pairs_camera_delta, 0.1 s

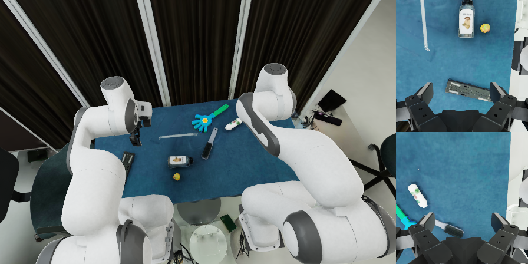R 252 -31 992, 3 51 86, 10 85 -51, 85. L -251 14 974, 3 50 86, 10 86 -50, 83. Camera 1155, -2 -51 -86

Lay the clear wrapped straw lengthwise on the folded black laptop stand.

L: position x=+17 y=-9 z=+30 grip=-41
